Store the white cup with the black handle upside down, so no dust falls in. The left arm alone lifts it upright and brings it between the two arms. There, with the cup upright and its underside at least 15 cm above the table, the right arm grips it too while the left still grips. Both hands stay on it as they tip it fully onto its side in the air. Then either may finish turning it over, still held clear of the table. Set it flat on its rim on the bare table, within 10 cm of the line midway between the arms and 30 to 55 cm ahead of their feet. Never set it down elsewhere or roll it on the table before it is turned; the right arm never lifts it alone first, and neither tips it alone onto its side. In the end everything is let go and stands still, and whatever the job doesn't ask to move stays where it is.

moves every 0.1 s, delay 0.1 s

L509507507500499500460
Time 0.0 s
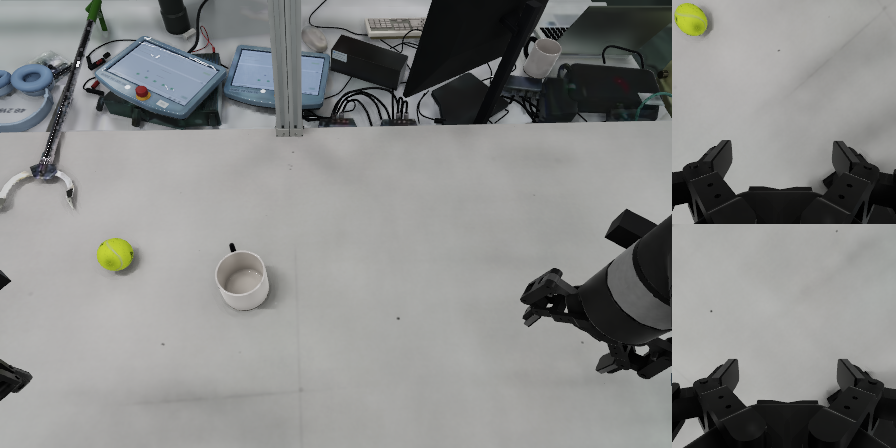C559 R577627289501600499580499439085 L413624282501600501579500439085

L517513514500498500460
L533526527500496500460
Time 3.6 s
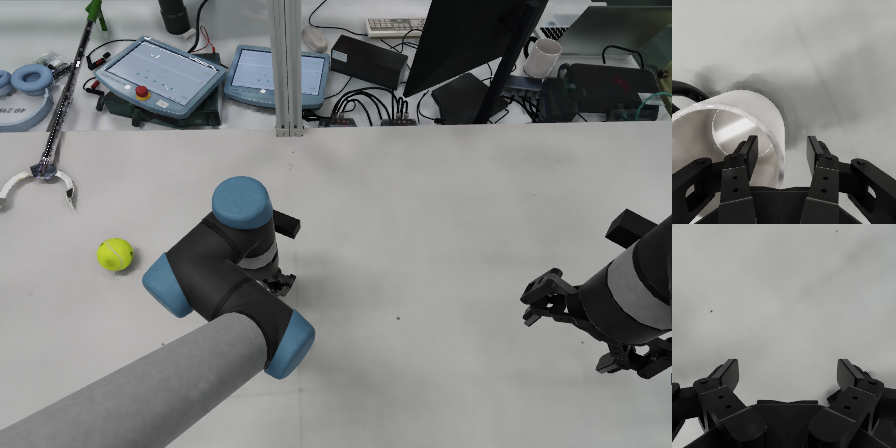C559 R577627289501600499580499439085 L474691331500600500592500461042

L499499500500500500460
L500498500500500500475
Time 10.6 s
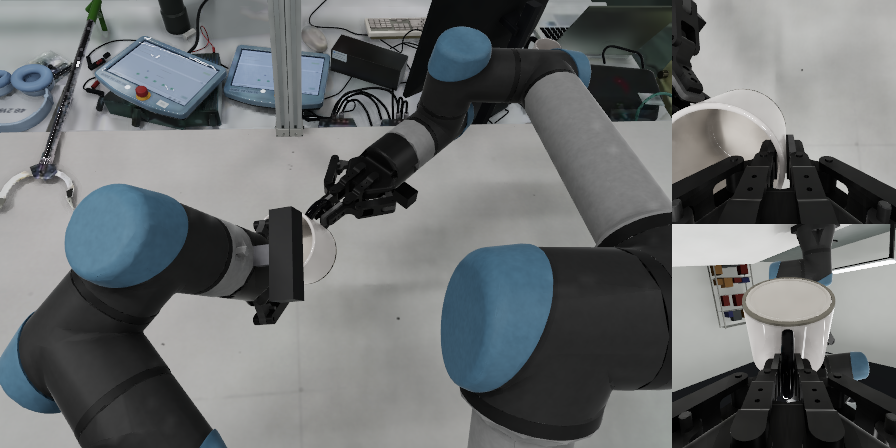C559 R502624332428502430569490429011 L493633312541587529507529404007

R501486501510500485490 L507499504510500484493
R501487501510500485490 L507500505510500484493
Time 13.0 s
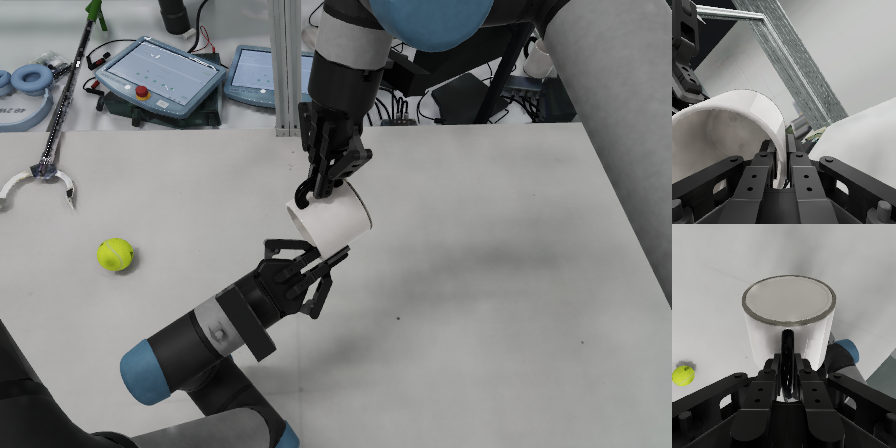C559 R501608332482592465551478417011 L508628322582485556554554435007

L490503493500500500531
R498504500499503497490 L476501483499500500532
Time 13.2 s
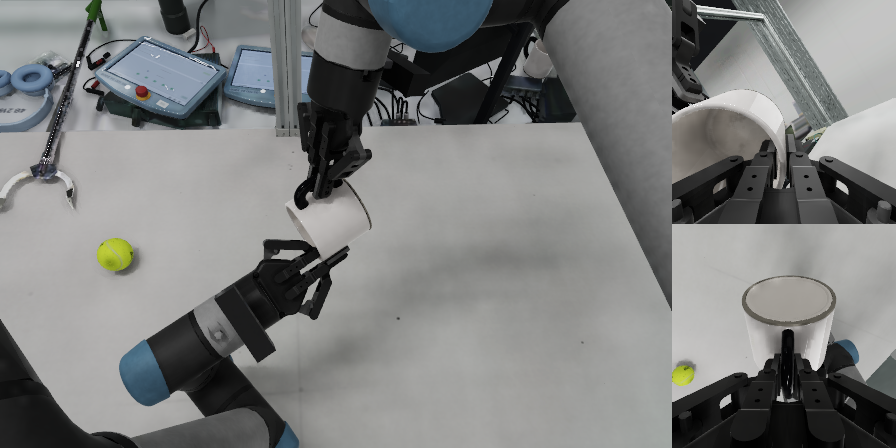C559 R501608332482592465551478417011 L507629321582484556554554435013

R497508502497507494490 L465498477499500500519
R495516504494513488490 L457492472499500500506
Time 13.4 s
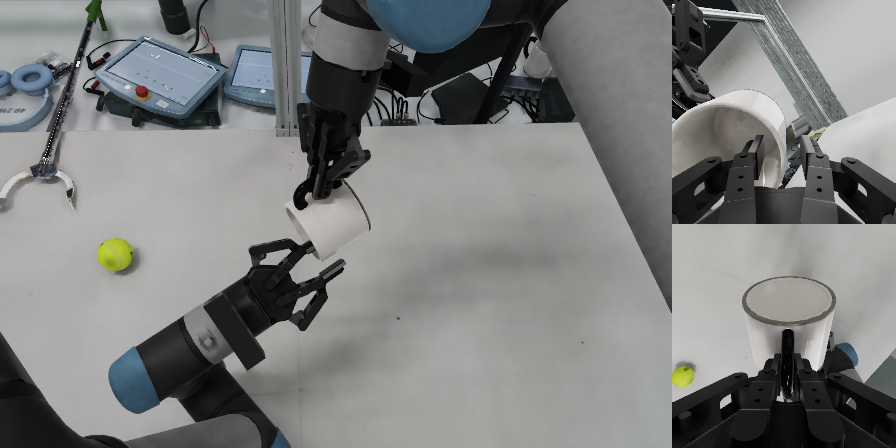C559 R500609332483592465549477416011 L503628318582484556554553435035

R494520506493517485490 L458487473
R492529507490522479490 L467485478
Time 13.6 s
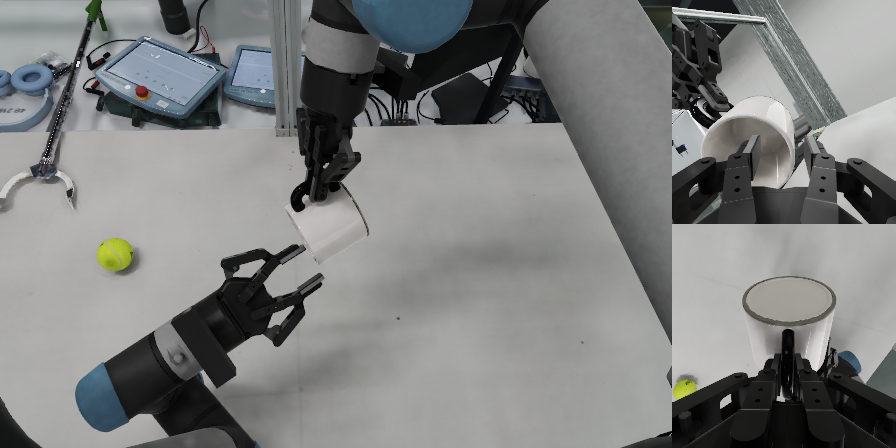C559 R499612332487592462540470413011 L495627313582484556554553435038

R492534507489526476490 L475487484
R492539507487528474490 L487494493
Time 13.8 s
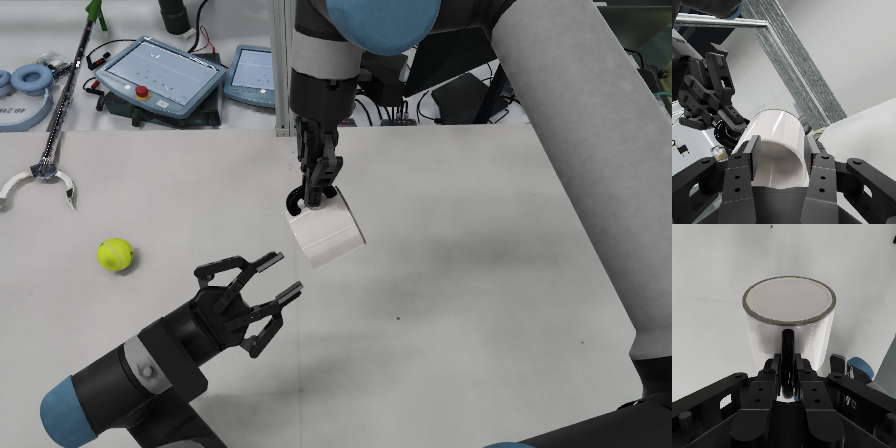C559 R498617333493591458523461411011 L490624309582484556554553435038

R493540506488529474490 L494499497
R493542505487528474490 L499502500
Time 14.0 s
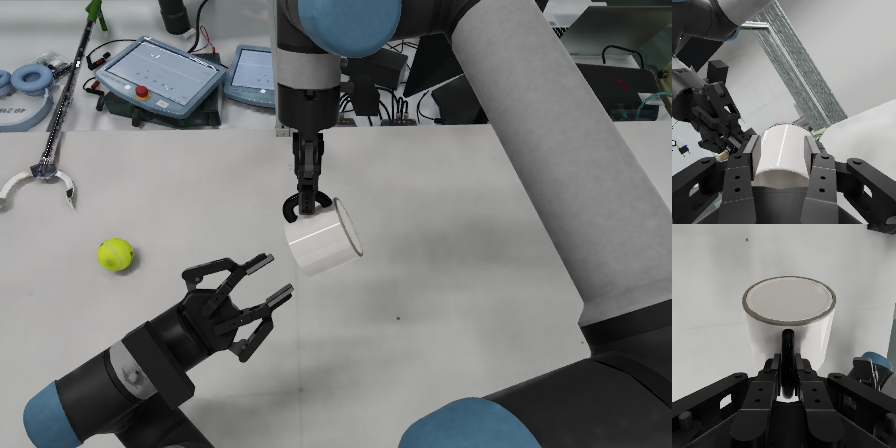C559 R496623334500588452500452412011 L488622308582484556554553435038

R494543503487529473490 L499502500
R496543502487528474490 L498502500
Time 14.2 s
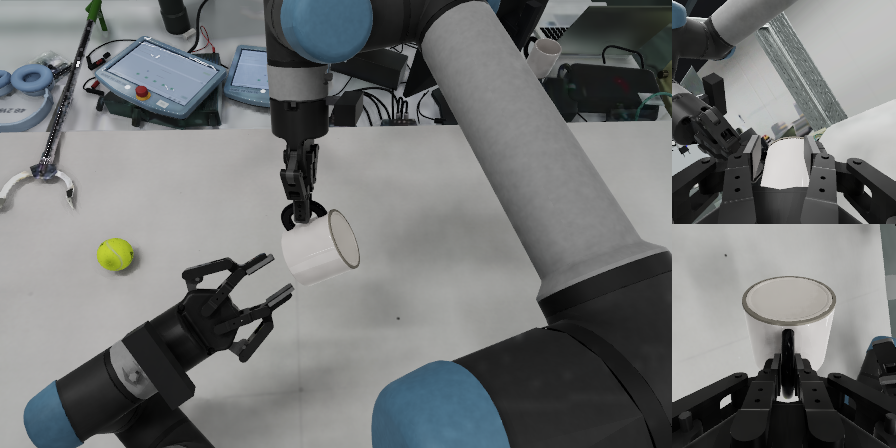C559 R495631335504583445476447419011 L488622308582484556554553435038

R497544500488528474490 L499502500
R498546498488528474490 L499502500
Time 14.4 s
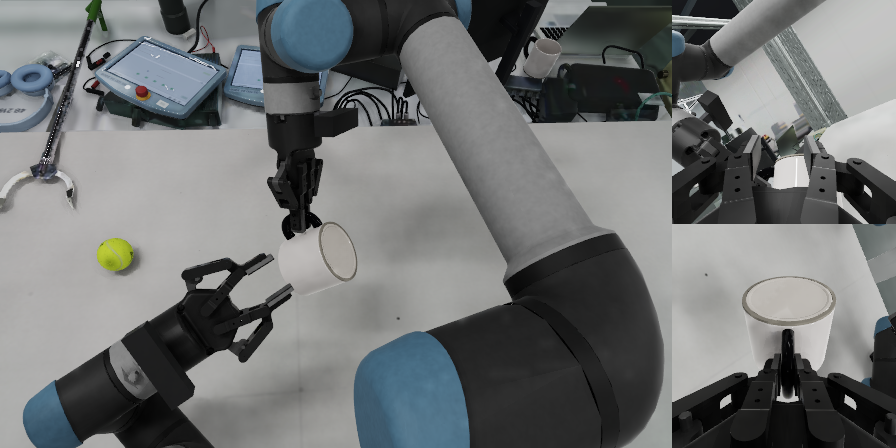C559 R494638335507578437454447429011 L488622308582484556554553435038

R499547496487529473490
R501548494487529474490
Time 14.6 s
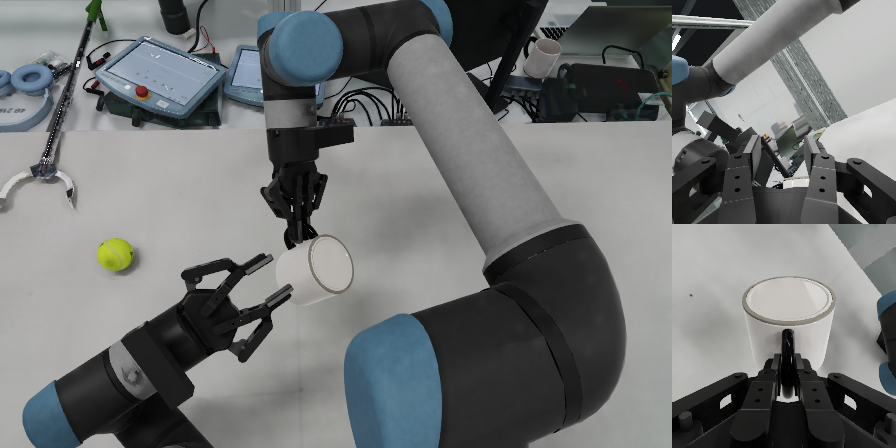C559 R494646334508571430434452443011 L488622308582485556554553435038

R502549493487529474490
R503553490487529474490
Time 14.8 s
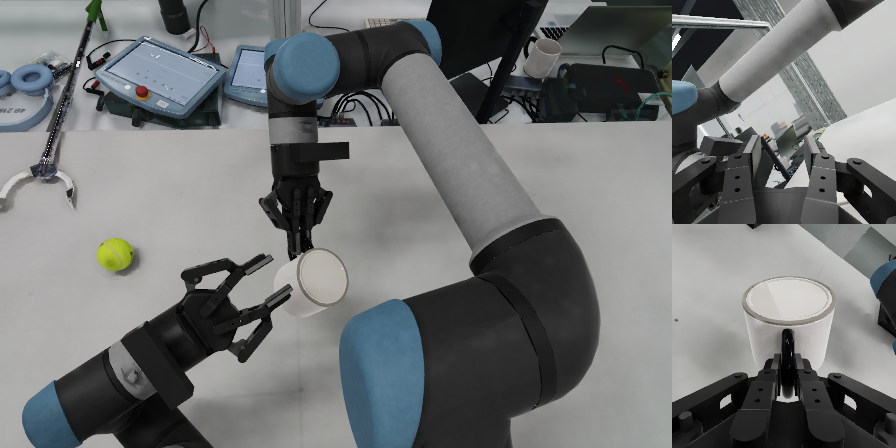C559 R494655333506564424418460460011 L487623308582485556554553435038

R504556489487529474490
R505557489488526477490
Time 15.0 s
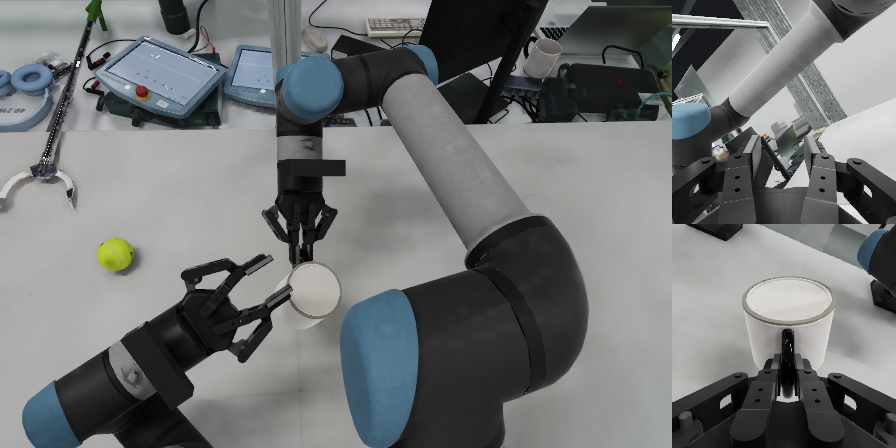C559 R494664331501558418406472479011 L487623308582485556554553435038

R506554490489523479490
R505548493492517484490
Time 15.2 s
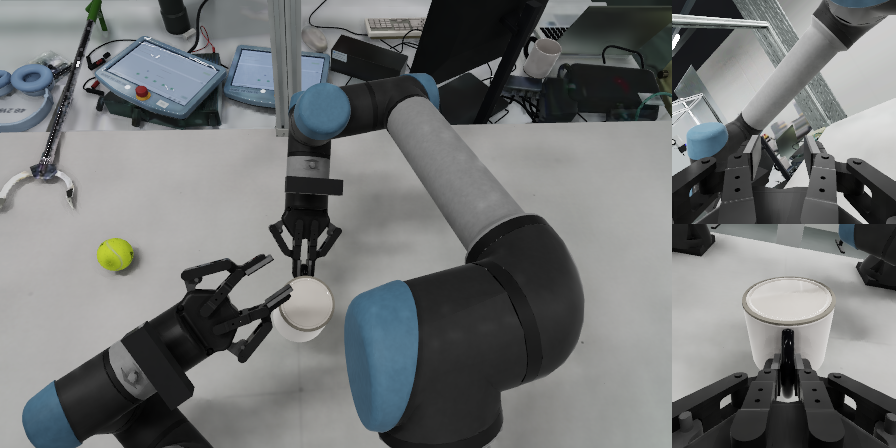C559 R495674329496552415401485496011 L487623308582485556554553435038

R505542494494513488490
R504532498496507494490
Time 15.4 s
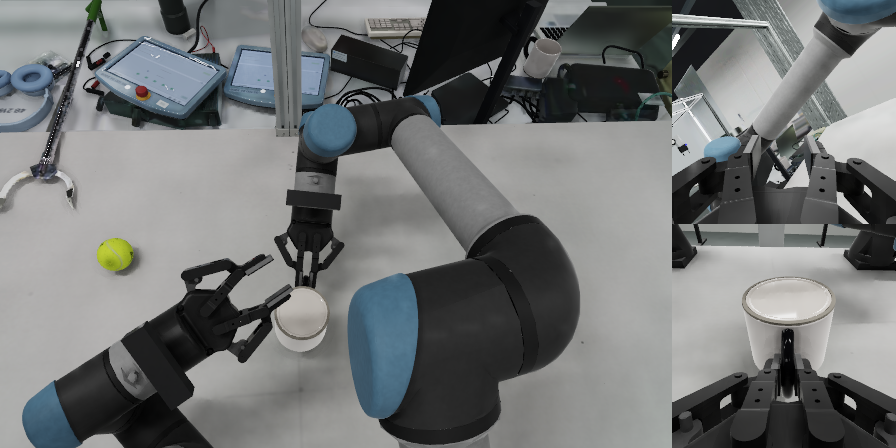C559 R495682328492549413400495507011 L487623308582485556554553435038

R503525498497505496490
R502514500
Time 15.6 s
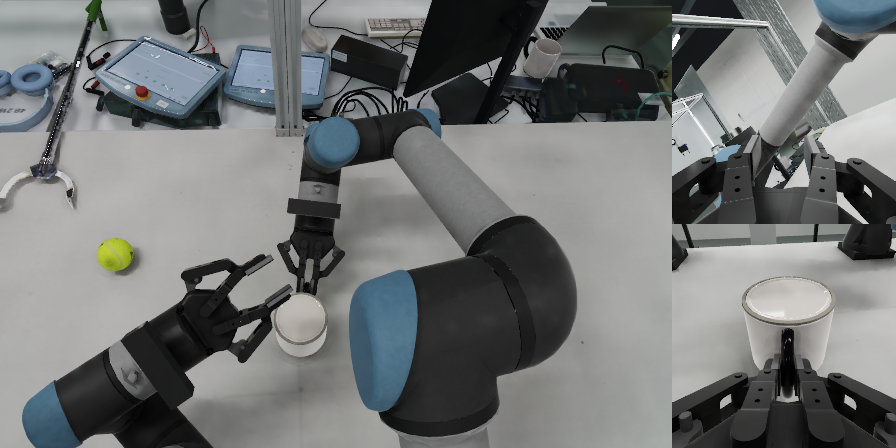C559 R496687327490547412401499511011 L487623308582485556554553435038

R501507500
R502503500
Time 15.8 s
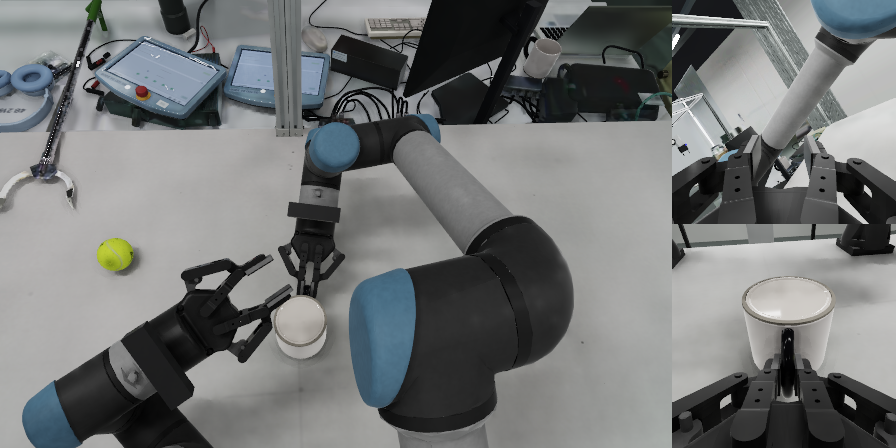C559 R496689327489547412401500512011 L487623308582485556554553435038

R502503500
R502502500
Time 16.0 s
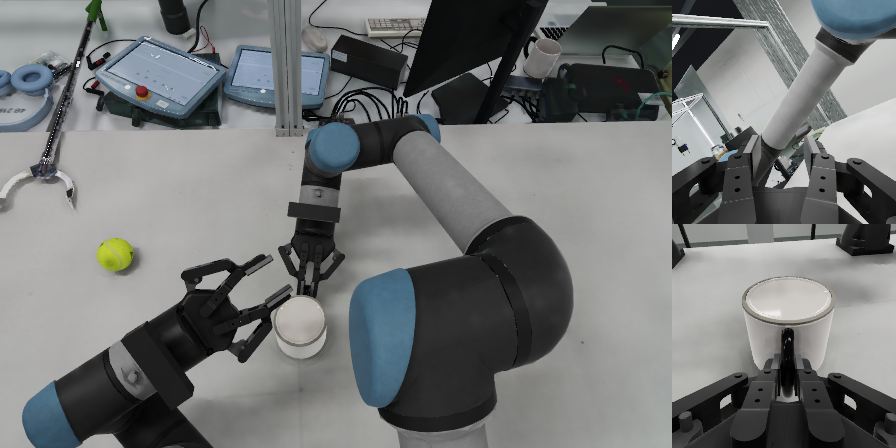C559 R496689327489547412401500512011 L487623308582485556554553435038

hold
hold
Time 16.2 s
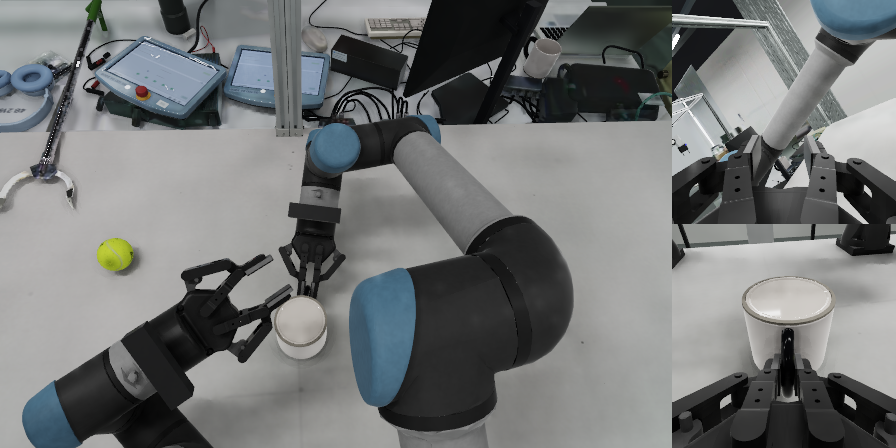C559 R496690327489547412401500512011 L487623308582485556554553435038

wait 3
R500502500
R500502500
R500503500
R500503500
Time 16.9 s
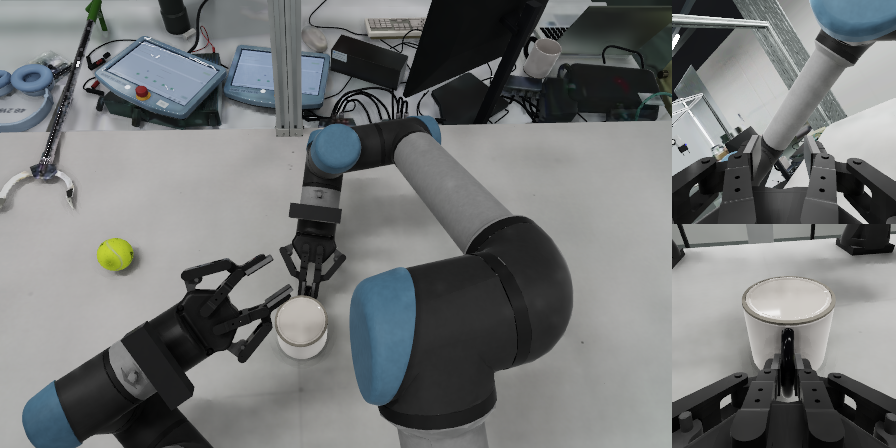C559 R496690327489547412401500512011 L487623308582485556554553435038

R500504500
R500504500
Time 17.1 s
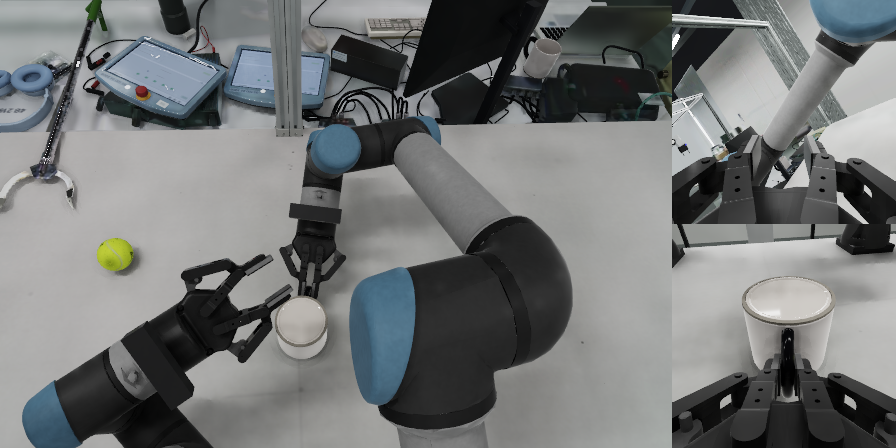C559 R496690327489547412401500512011 L487623308582485556554553435038

R500503500
R500503500
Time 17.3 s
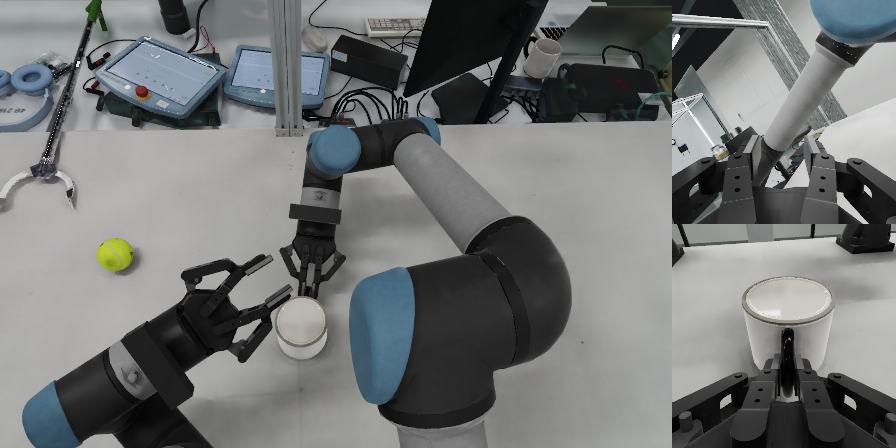C559 R496691327489547412401500512011 L487623308582485556554553435038

R500503500
R500504500
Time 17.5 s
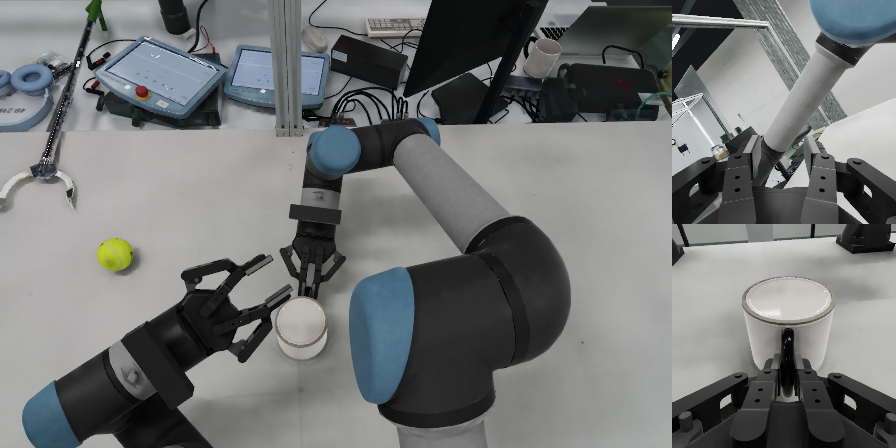C559 R496691327489547412401500512011 L487623308582485556554553435038

R500504500
R500504500
